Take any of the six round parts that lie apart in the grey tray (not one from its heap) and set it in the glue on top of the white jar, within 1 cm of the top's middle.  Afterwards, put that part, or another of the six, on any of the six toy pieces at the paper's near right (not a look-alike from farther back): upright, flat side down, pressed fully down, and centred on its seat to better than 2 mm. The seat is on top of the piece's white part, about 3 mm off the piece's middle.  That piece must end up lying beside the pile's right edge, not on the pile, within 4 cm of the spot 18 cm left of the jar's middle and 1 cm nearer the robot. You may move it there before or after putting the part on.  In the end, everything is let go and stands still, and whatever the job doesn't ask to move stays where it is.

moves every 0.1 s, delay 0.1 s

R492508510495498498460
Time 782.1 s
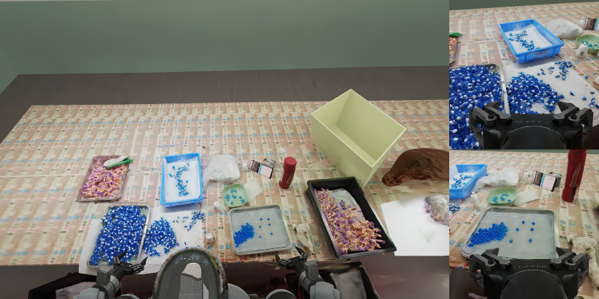C548 R569786350477560577596502527102e569743205 L401786345521559578597498475102e404734198

R484516520489496496460
R482510521492495496460
R480516515489493494460e605443551
R479520518487494495460e606437578
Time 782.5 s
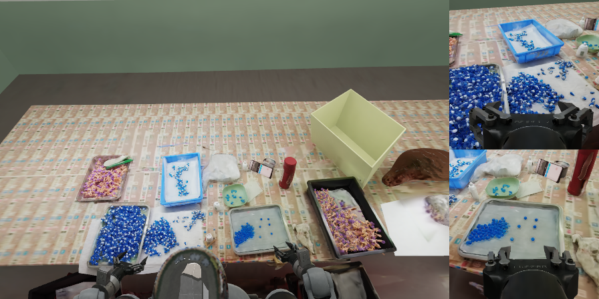C548 R565791357478569569596502529055e592736217 L401786345521559578597498475102e404734198

R483519514489493494471e575453575
R486520514490494494486
R483522519488495494500
R488516518491495494500e529470580
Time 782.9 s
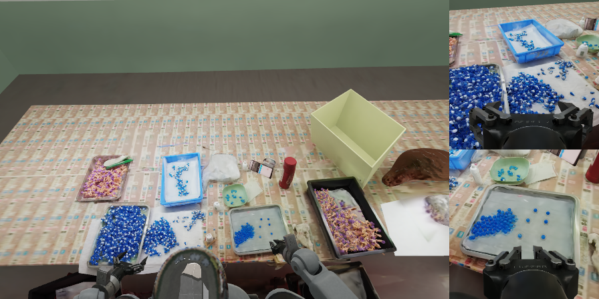C548 R556799363478581554594501535020e620720246 L401786345521559578597498475102e404734198

R493516518491495494500e516478571
R491520517489496495500
R492519520490496494500e503484574
R498514517492497494500e502482559
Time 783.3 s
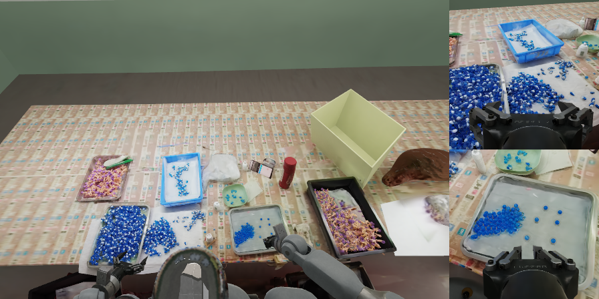C548 R550805368479587544592502540020e627713272 L401786345521559578597498475102e404734198

R503516516492497493500e499479559
R505516515492497493500e497478555
R504515513493497494500e495481549
R505512512494498495500e495484539
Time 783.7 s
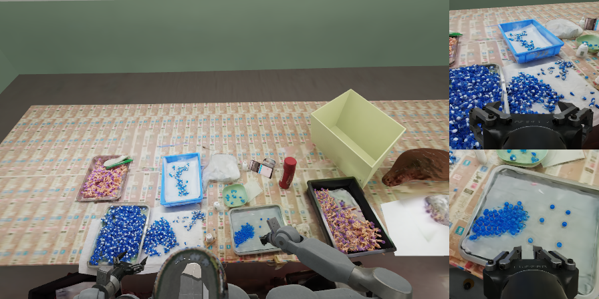C548 R548810371481592535590502543020e626710287 L401786345521559578597498475102e404734198

R504507510497499496500
R501506506498499498500
R499506503498499499500
R500506503498499499500
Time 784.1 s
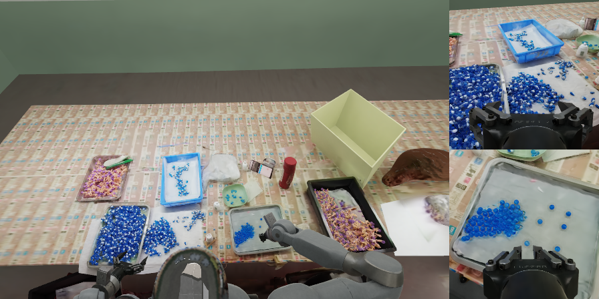C548 R548813374485594530589500545020e624706298 L401786345521559578597498475102e404734198

R499506502497499499500
R499505502e496492516
R500502502
hold
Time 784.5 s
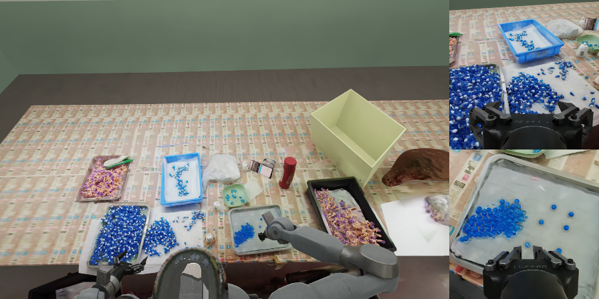C548 R548815375485595528589500546020e623704303 L401786345521559578597498475102e404734198

hold
hold
R500502501
R499505502
R499505502
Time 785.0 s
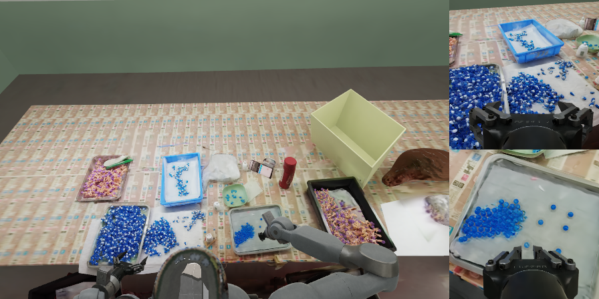C548 R548816375485595528589500546020e622703304 L401786345521559578597498475102e404734198

R499506501e496492512
R500506501e496489514
R501504501
R501504501
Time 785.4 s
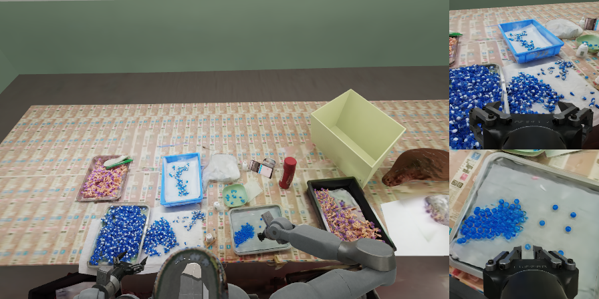C548 R547818376485595528589500546020e621701307 L401786345521559578597498475102e404734198

R500505500
R500505500e496492510
R500504499e496490511
R501502501
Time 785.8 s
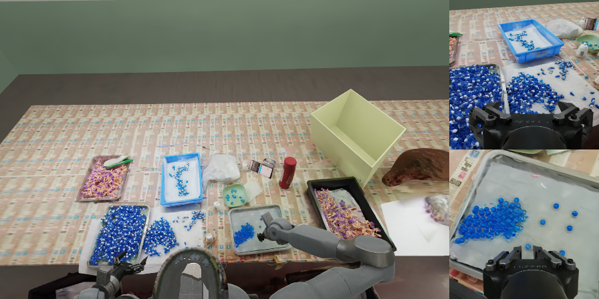C548 R547820376485595527589501546020e620700309 L401786345521559578597498475102e404734198

R501503500
R501503500
R501503500e496491510
R501504500e495489512
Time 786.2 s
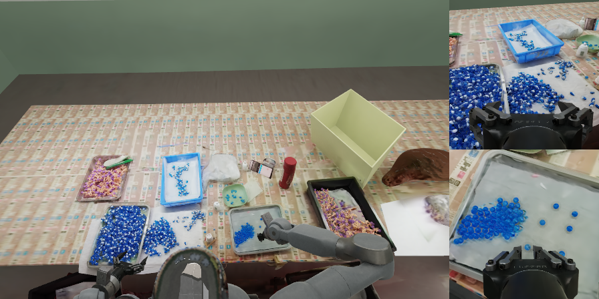C548 R547821376485595528589501546020e620698311 L401786345521559578597498475102e404734198

R501502500
R501502500
R501503500
R501503500e495492509
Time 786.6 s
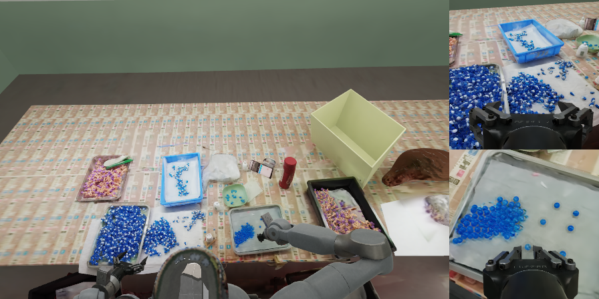C548 R547822376485595528589500546020e618696314 L401786345521559578597498475102e404734198

R501503499e494490511
R500500500500500500500
hold
hold
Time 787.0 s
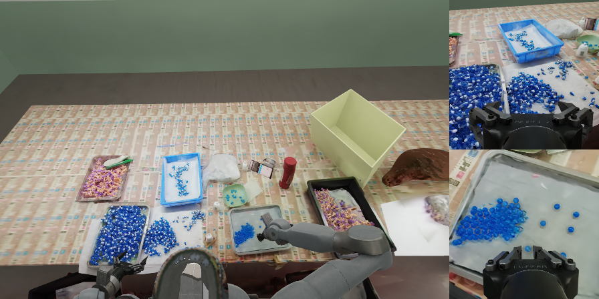C548 R547822377485595528589501546020e617693316 L401786345521559578597498475102e404734198

hold
R500501500500500500487
R500501500500500500487
R500500500500500500491
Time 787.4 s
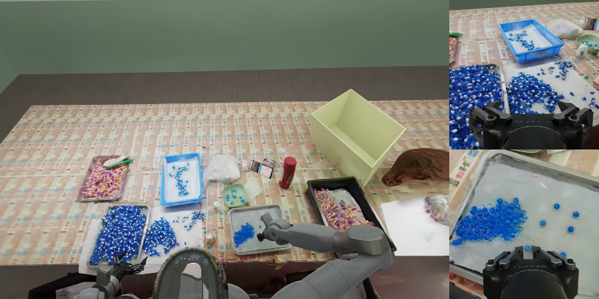C548 R547822377485595528589501545013e617693316 L401786345521559578597498475102e404734198

hold
hold
hold
R500500500500500500504
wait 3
R486486499500498500500
R472472498500497499500
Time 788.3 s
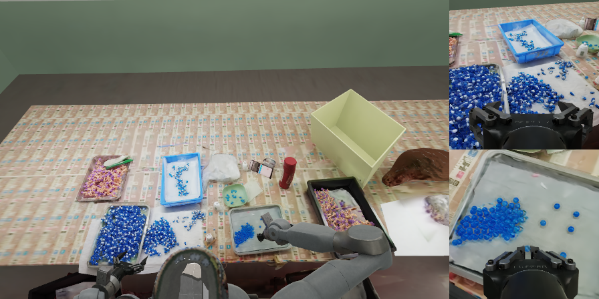C548 R547821376485595528589501545010e617693316 L401786345521559578597498475102e404734198

R461472500501496500500
R460480500501495501500
R467487498500496500500e485490522
R466489499500497500500e482490525
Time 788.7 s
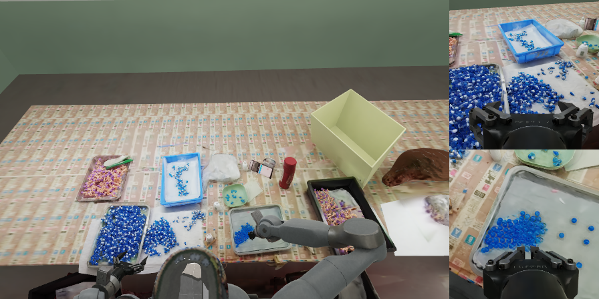C548 R533813376484595527587500549010e613690322 L401786345521559578597498475102e404734198

R465491498500496500500
R466492497500496500500
R465493499501497500500
R463494498500497500500
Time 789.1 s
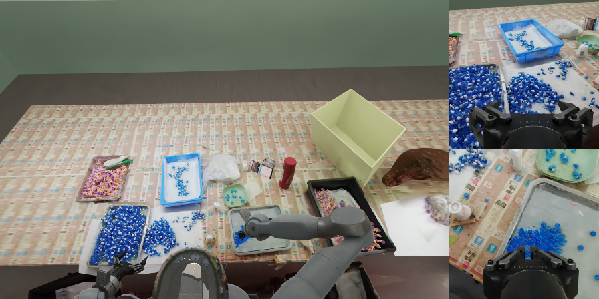C548 R521809375484595526585500552010e605688331 L401786345521559578597498475102e404734198

R465495497500497500500e475495524
R465496499501497500500e474496524
R465497499500497500500
R466497499500497500500
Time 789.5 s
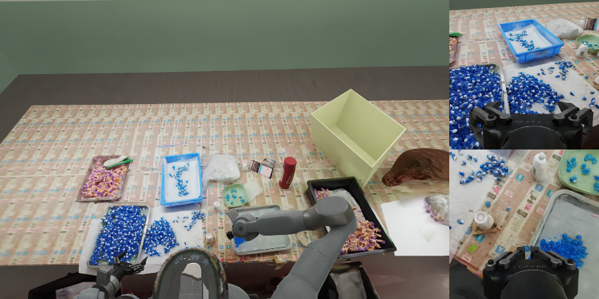C548 R506808373483595525584500555010e595687341 L401786345521559578597498475102e404734198

R466498500501497500500
R465500500500497500500
R468500499
R481500501
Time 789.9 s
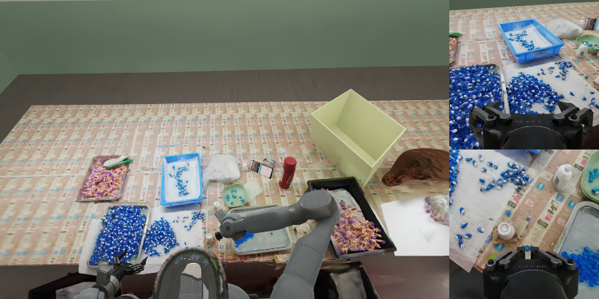C548 R493807372482595524582500558010e585689348 L401786345521559578597498475102e404734198

R484501500501498500500
R484503501
R483502500
R487502500500499500500
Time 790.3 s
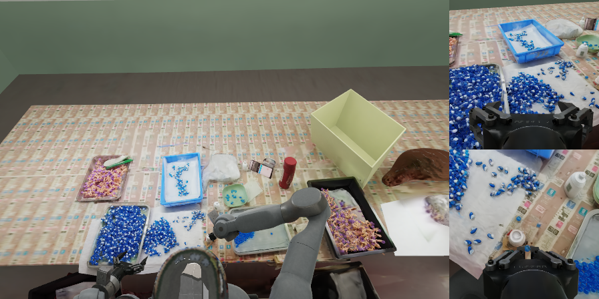C548 R486808372482595525580500559010e579690351 L401786345521559578597498475102e404734198

R489501500
R491501500
R492501501
R492501501e491497504
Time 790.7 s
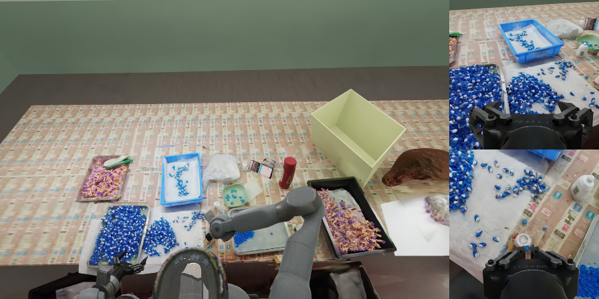C548 R483809372482595524580499560010e575691353 L401786345521559578597498475102e404734198

R493500501e492496503
R494500500500499500500
R496501500
R498500500
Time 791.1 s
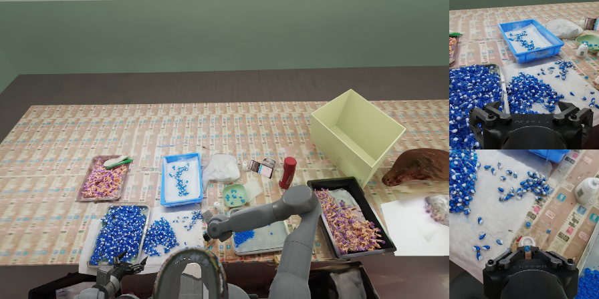C548 R480809372482595524580500560010e572691354 L401786345521559578597498475102e404734198

R499500500
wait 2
R498501502
R498502504
R498501505
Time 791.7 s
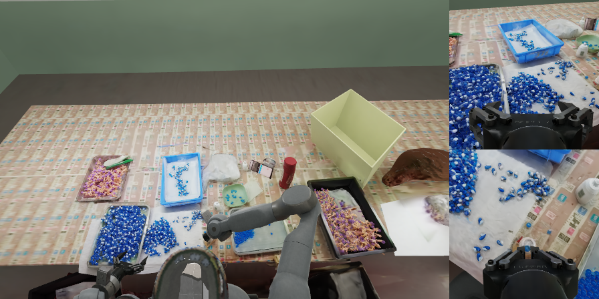C548 R480810372482595524580500561010e572691354 L401786345521559578597498475102e404734198

R498502504
R498504503
R499504501
R500503501
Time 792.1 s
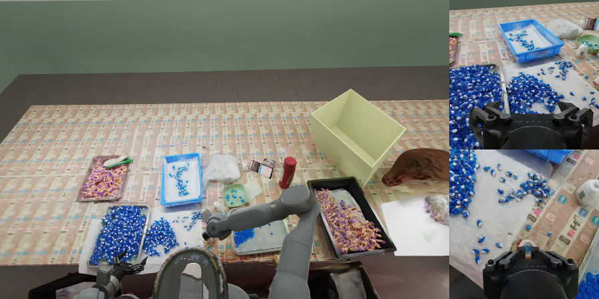C548 R479811373482595524580500560010e571692355 L401786345521559578597498475102e404734198

R500502500
R500502501
R500501501500499500514
hold
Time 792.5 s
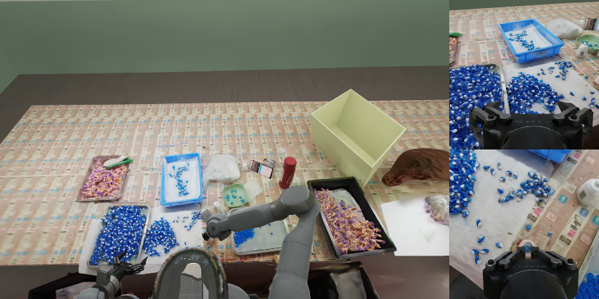C548 R479811373482595524579500561011e571692355 L401786345521559578597498475102e404734198

hold
R501501500500500500495
R502501500501500500492
R501501501501500500494
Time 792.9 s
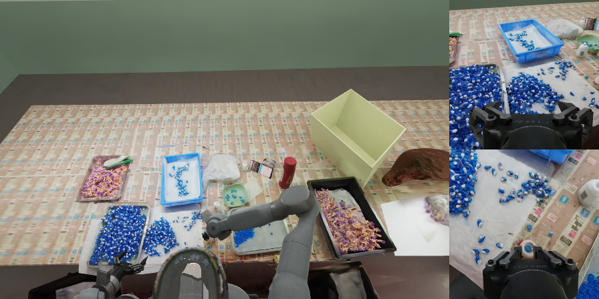C548 R479811373481595524579500561017e571692355 L401786345521559578597498475102e404734198

hold
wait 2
R500497499
R500495499
R500493500
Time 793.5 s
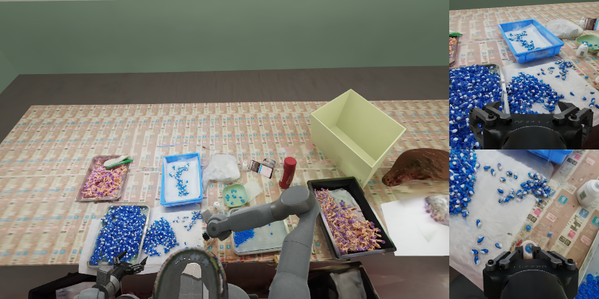C548 R479811373481595524579500561015e571692355 L401786345521559578597498475102e404734198

R499494501
R499496501
R499497501
R499498501
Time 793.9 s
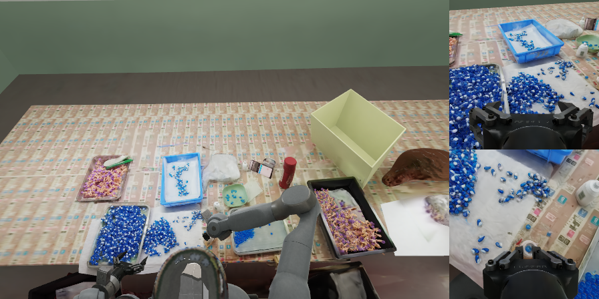C548 R479810373481595524579500561015e571691354 L401786345521559578597498475102e404734198

R499498501
R499498501
R499498501
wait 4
R499501499
R498503499
R498504499
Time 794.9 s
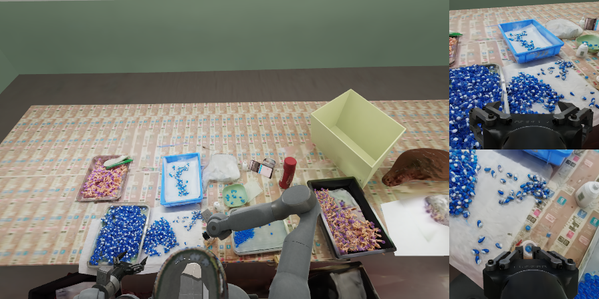C548 R479810373481595525579500561015e571691354 L401786345521559578597498475102e404734198

R498504499
R499503501
R499503501
R499504501
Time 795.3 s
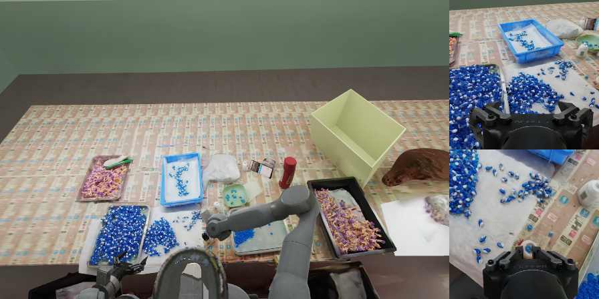C548 R478810373481595524579500561015e571692355 L401786345521559578597498475102e404734198

R500504501
R501503501
R500503501
R500503501500500500505
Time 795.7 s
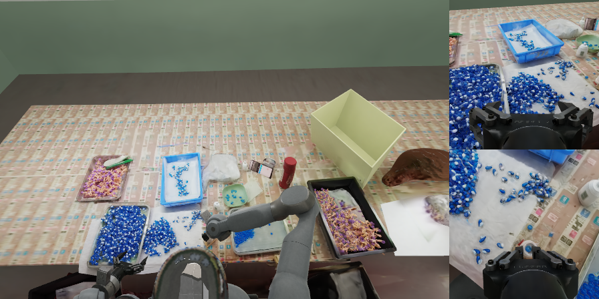C548 R478811373481595524579500561015e571692355 L401786345521559578597498475102e404734198

R500502500500500499505
hold
hold
hold
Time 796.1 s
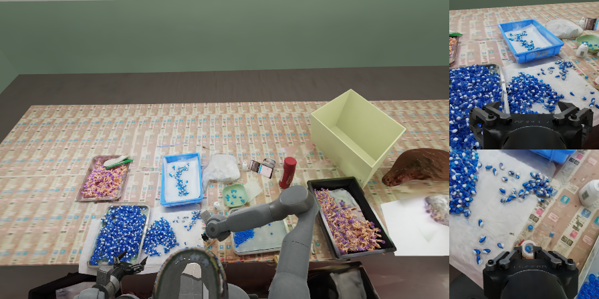C548 R478812373482595524579500561019e570692355 L401786345521559578597498475102e404734198

hold
R500498500
R500495500
R500495500
R501495501500500501493
